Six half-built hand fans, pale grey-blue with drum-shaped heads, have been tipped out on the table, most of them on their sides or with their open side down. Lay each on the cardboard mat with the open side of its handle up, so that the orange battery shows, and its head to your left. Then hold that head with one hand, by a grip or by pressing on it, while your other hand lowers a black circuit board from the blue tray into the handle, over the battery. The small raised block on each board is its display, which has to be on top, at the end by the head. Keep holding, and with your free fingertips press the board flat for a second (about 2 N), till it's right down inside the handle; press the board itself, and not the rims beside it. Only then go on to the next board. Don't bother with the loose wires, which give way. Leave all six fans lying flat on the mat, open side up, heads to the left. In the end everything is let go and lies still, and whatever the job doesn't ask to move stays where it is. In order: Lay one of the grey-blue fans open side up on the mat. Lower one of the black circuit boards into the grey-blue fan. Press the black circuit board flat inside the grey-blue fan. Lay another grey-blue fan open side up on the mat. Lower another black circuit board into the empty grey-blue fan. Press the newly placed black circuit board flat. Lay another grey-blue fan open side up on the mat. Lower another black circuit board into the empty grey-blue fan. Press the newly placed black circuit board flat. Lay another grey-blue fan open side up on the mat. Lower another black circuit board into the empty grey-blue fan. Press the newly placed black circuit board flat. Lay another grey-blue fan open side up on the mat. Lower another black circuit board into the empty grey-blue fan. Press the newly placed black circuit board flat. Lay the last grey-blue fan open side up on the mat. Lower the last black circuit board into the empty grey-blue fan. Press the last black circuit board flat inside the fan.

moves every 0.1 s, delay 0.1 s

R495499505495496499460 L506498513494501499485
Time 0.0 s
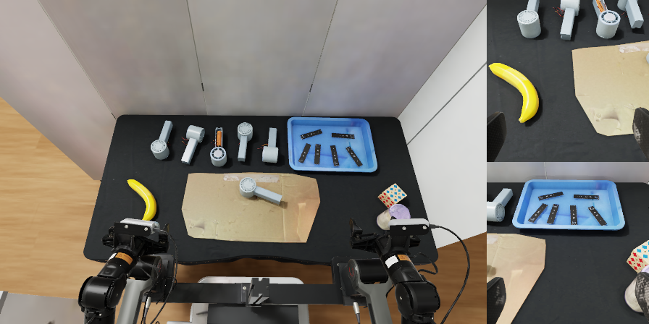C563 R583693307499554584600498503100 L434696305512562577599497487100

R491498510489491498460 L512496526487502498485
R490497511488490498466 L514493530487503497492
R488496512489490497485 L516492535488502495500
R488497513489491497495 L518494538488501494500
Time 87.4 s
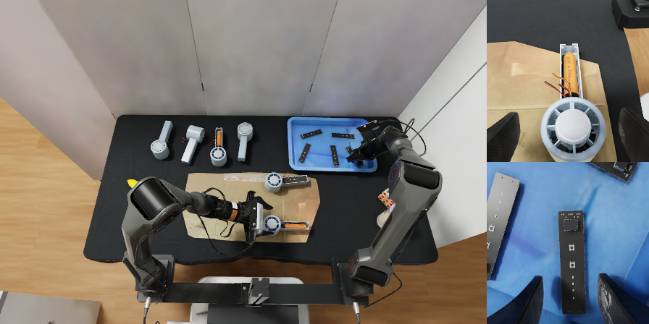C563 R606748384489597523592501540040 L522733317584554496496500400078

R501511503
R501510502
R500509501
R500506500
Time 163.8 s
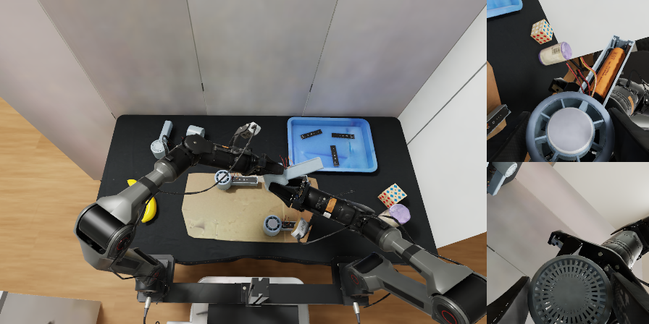C563 R517679329411505545466429439059 L521675334592540495535415461059

L501501499500500500460
L501501499500500500460
hold
hold
R500499500500499500527
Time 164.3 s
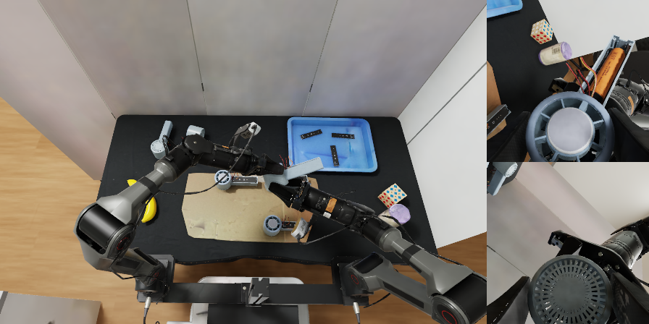C563 R517679329411505545466429439059 L521675334592540495535415461059

R501499500500499500527
R510498495500499500522 L500501499
R519500493500501500505 L498499501
R529504488498501499500 L494499507502497501490
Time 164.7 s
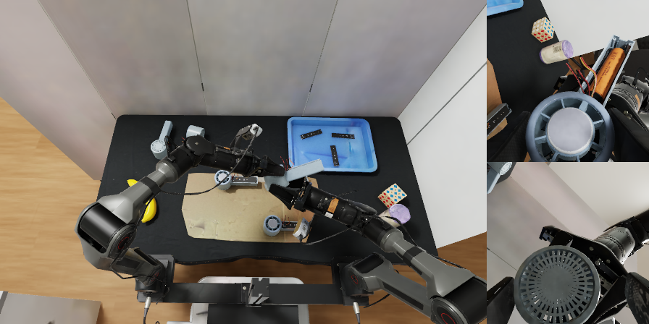C563 R519677328410502544468429437084 L521676334591540494535415461059

R534510484496501498500 L491500512504495503490
R529512491491502501460 L484503523508491507490
R521513498487503505460 L477505532512487510490
R514512510482506509460 L471504538515484512490
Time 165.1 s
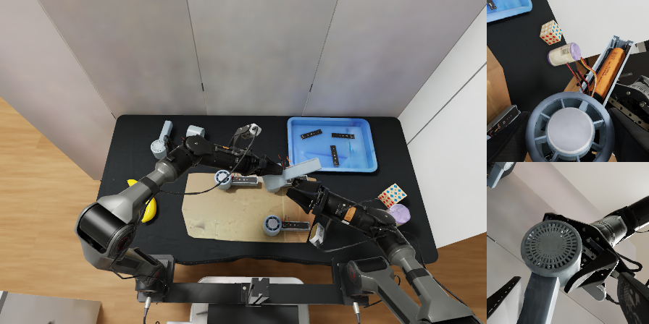C563 R529676325411501545468427439062 L519678337589545499541418459059

R511511518480509511472 L468502539517483512490
R511512524479511512485 L468501535517483512490
R512515529477513512500 L468502532517483512490
R514520532476513512500 L469504529518483512490
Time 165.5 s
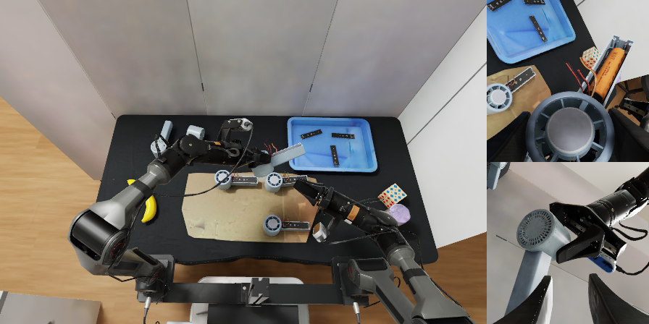C563 R532676328415497552475415454025 L511681348581555522558433454059

R514522532476513511500 L470505527519483512490
R515524532476514511500 L474506523520486512490
R515525532476514510500 L477507521521487511490
R516527532475514510500 L484512518523491511490
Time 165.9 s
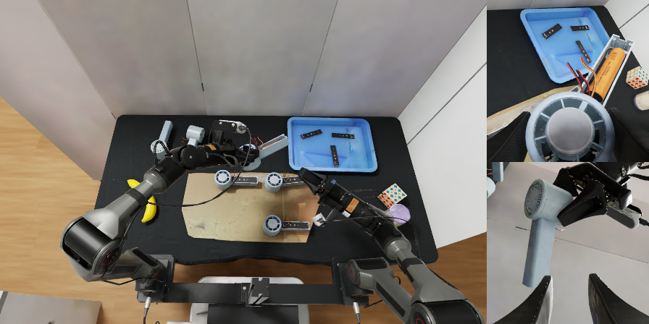C563 R535678336421497561482405473025 L503685355569559542572448454059

R516528532475514509500 L490515516524494511490
R517528532476514509500 L499519511525500510490
R517527533477515509500 L507524507524504510490
R516527531478514508500 L513529501521508509490
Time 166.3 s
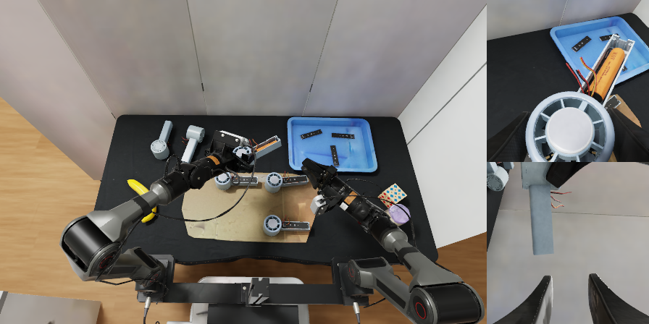C563 R540685347432505573493400500025 L499695358557557559581473448059

R515527528479513507500 L516530497518512508490
R513524523483511505500 L517523495515512505490
R511523521484510504500 L518521491512513502490
R511524520484510504500 L519522488510513501490
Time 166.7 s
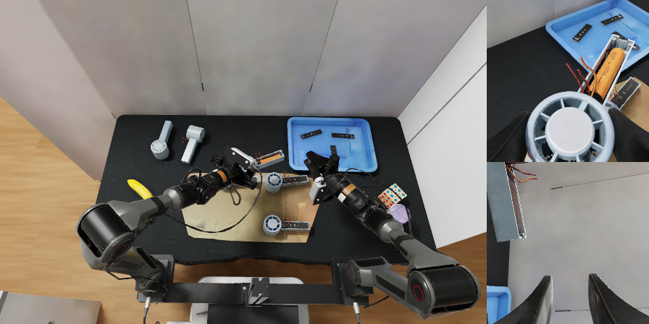C563 R545691355441513580503402518025 L503708356558554561576491436059

R512524521483510504500 L520525485509514501490
R512525520483510504500 L520526481507516501490
R511526520483510504500 L519526478505516501490
R511526519483510504500 L518526476504516500490
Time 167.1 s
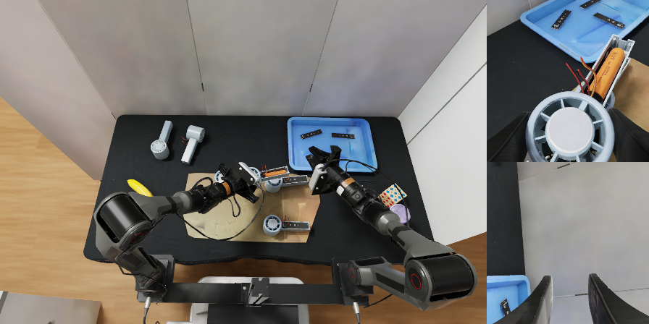C563 R548695361448521583511406531025 L507719351564553555566499425059

R509522514487508503500 L514516483503512499490
R509522514487508503500 L512516483502511498490
R510525516485510504500 L512520480501512498490
R510526517484510504500 L512522478500512498490
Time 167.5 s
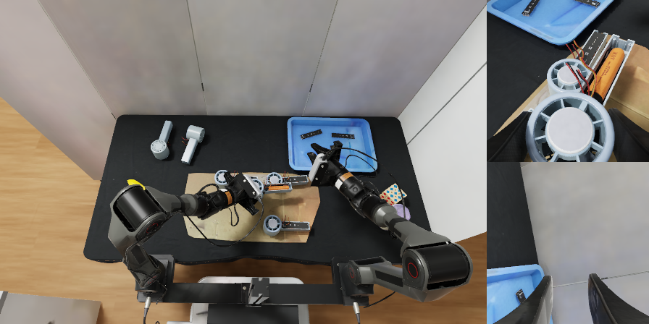C563 R551699366454528584519410540025 L510728345569555547555502417059

R512529520482512504500 L510525482500510497490
R513531523480514505500 L508526489500507497490
R513534526478515506500 L507522495501504496490
R513535526477516506500 L505517498502502496490
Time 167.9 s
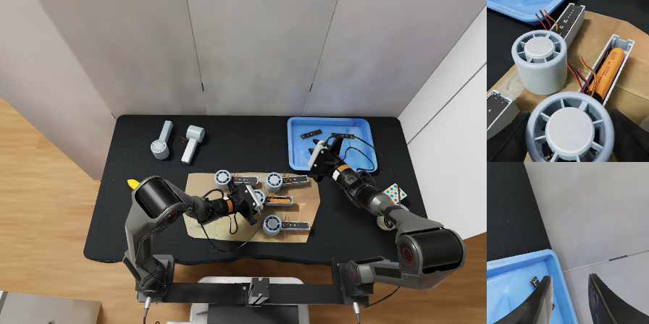C563 R554705373463539584530419550025 L512739339572557539548500412059

R513535525478516506500 L504508500502501496490
R512535523478517506500 L503505500502501497490
R511535523478517506500 L501505499
R510534522478517505500 L500504499
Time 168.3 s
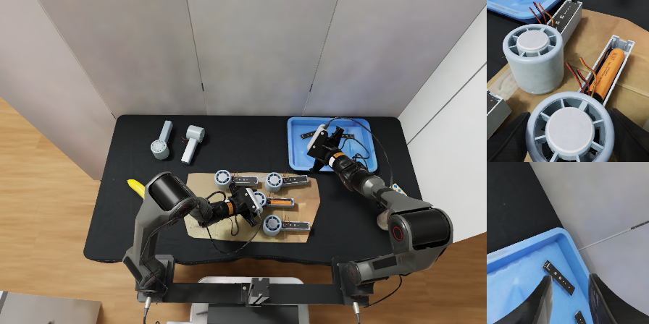C563 R558713383474553581546433559025 L514742340575553540547500412059

R509533522478517505500 L499505498
R509533521478517505500 L499505498
R508533520478518506500 L499505498
R506533518478517506500 L499505498
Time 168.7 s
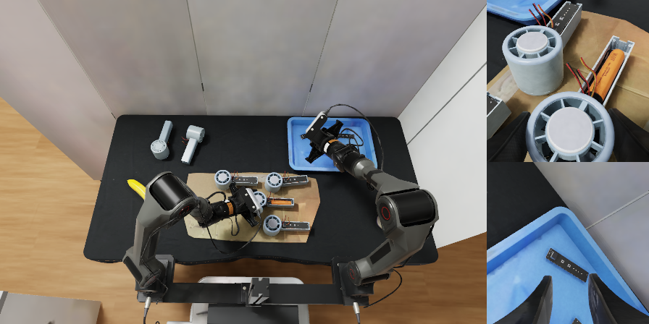C563 R560720392485567573562449560025 L514742340575552540547501412059

R504532517478517506500 L499505498
R503531516478517506500 L499504498
R502531515478517506500 L499504498
R501531514478517506500 L499504499
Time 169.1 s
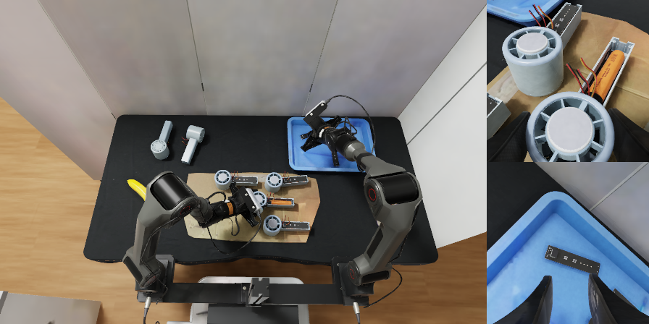C563 R561727400492579561576465555025 L514742340576552540547500412059

R500531513478517507500 L499504499
R500530510480515507500 L499503499
R501525504484511505500 L499503499
R500523501486509504500 L499503499
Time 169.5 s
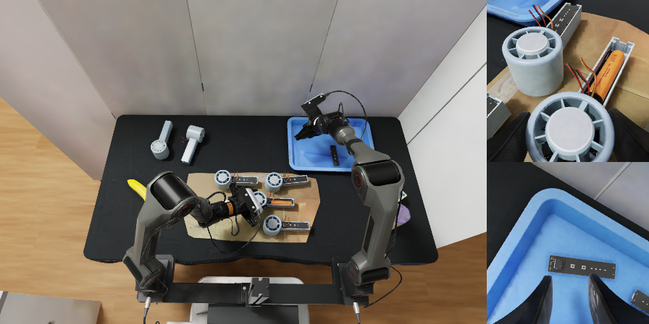C563 R560733407494588547587482545025 L514742340576552540547500412059

R501521500487508504500 L499503499
R502519500488507504500 L499503499
R502518499489506504500 L499503499
R503517498490505503500 L499503499
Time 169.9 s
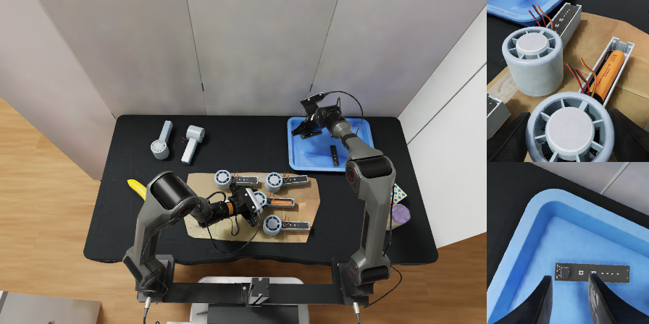C563 R558737409493591540591489540025 L514742340576552540547500412059

R502517497490505502500 L499503499
R502517496491505502500 L499503499
R501517496491504503500 L499502499
R503514495492503502500 L499503499
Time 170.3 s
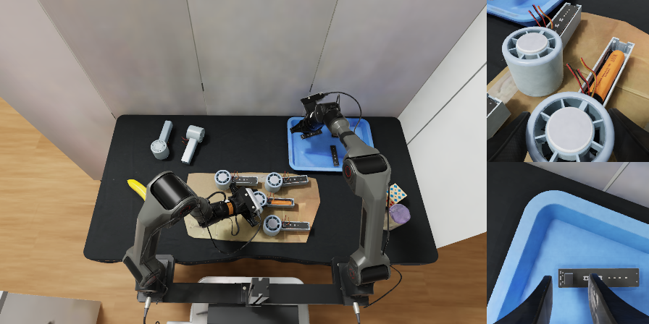C563 R557740411491593535593496535025 L514742340576552540547500412059

R504511494493502501500 L499503499
R505509493495501499500 L499502499
R504509493495500499500 L499502499
R504509493495500499500 L499502499
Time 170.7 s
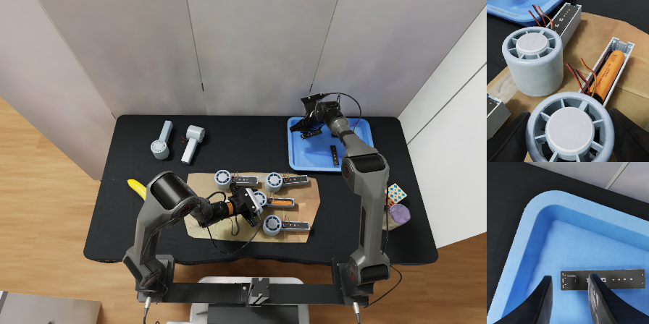C563 R557741411490594533594499534025 L514742340576551540547500412059

R504509493496500499500 L499502499
R504508494496501499500
R503505496
R502505496
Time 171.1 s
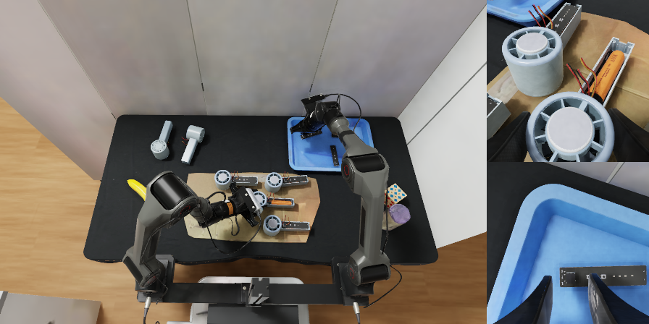C563 R558742410490595530594499533025 L514742340576551540547500412059

R501502499
hold
L499502499
L499502499
R500505503
R500511504
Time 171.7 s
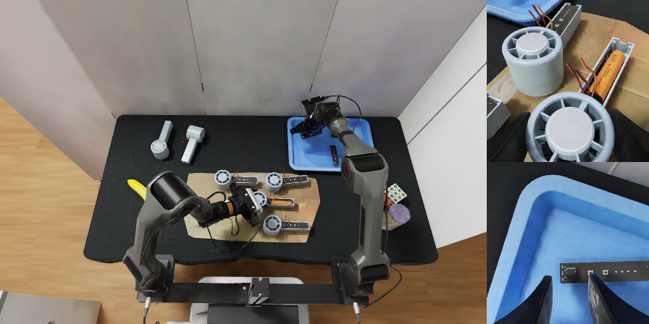C563 R558743409490595529594500533025 L514742340576551540547500412059

R500514504
R500512505502500500500
R500508506 L499502499
R500507505
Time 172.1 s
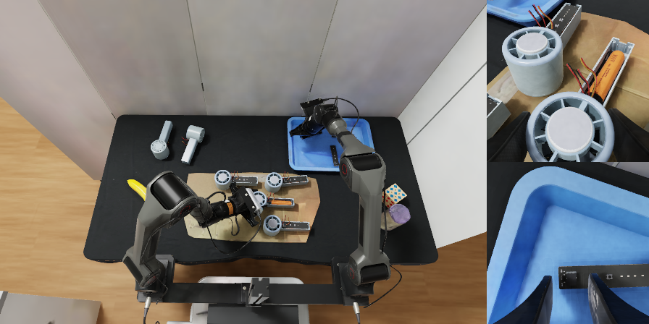C563 R558747410491596528595500533025 L514742340576551540547500412059

R500509503
R500511501
R500510501
R500508501
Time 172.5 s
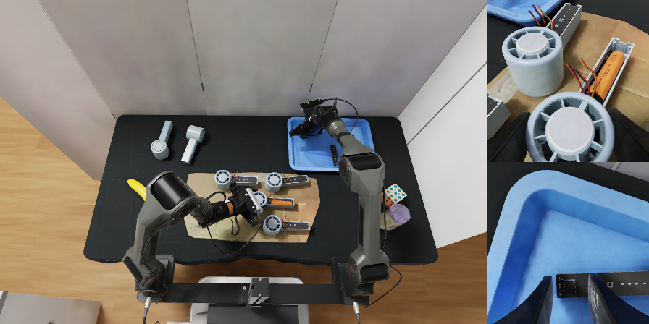C563 R558749411490595529595500532025 L514742340576551540547500412059

R500506501
R500503501
R500503500
R500502500 L499502499
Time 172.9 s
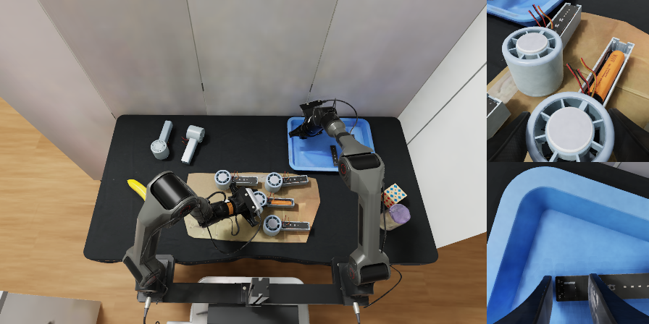C563 R558750411491595529595500532025 L514742340576551540547500412059

R500502500
hold
L499502499
hold
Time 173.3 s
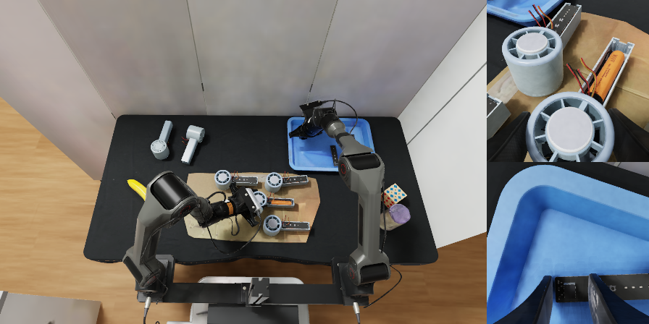C563 R558751411491595530595499532025 L514742340576551540547500412059

hold
hold
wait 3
R500500500500500500482
R500500500500500500482
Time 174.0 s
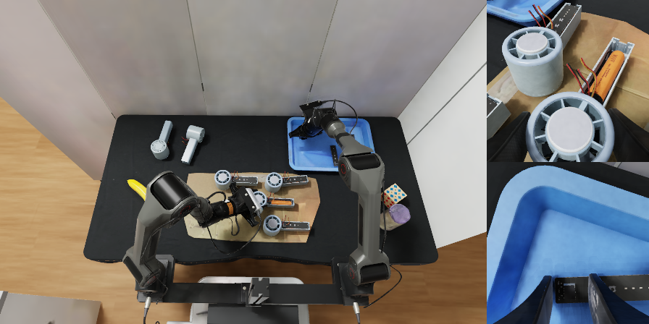C563 R558751411491595530595499532020 L514742340576551540547500412059

R500500500500500500492
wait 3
R500498499
R500495499
R501487495500502500500
R502478492500504500500
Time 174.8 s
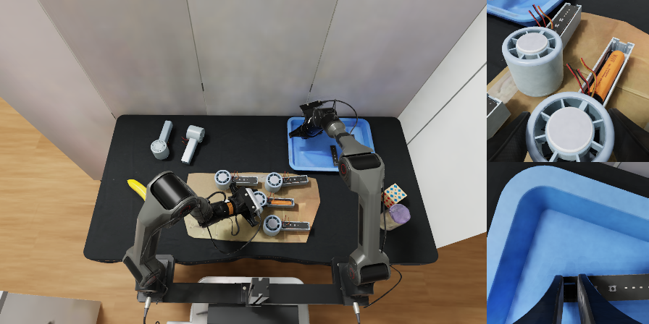C563 R558751411491595530595499532008 L514742340576551540547500412059

R504474480501510499500
R505474470502515499500
R504481474502513499500
R500491474503513500500
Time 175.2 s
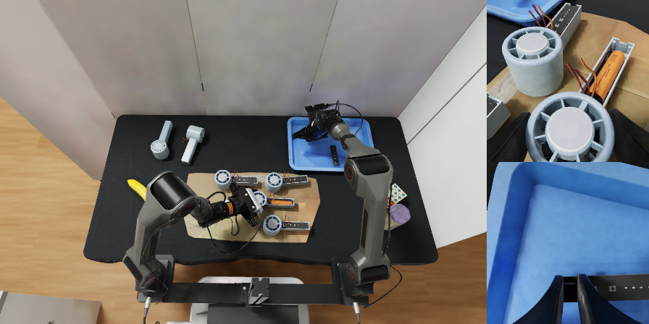C563 R561745403496595529598498521008 L514742340576551540547500412059

R500499471503513501500 L499502499
R500501471503513501500
R500507472502513502500
R500510474501513503500
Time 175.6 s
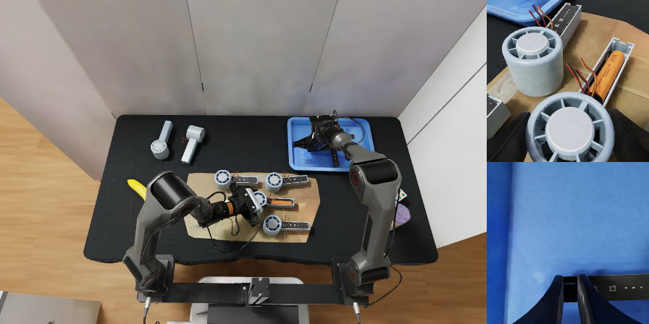C563 R563746393500596530600497509008 L514742340576551540547500412059

R499512485502509502500
R497511495502505501500
R496505503503501501500
R495503504 L499502499
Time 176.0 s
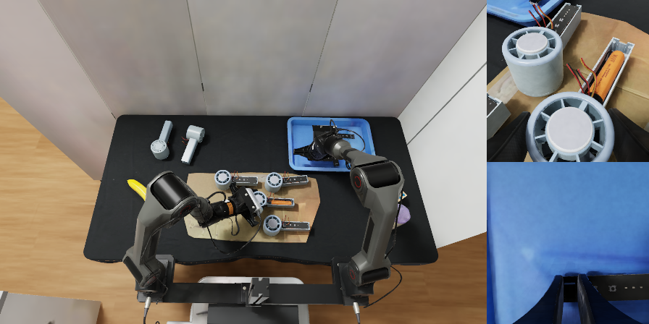C563 R564750386503595530600499496008 L514742340576551540547500412059

R496503502
R496502501
R497502501
R497502501
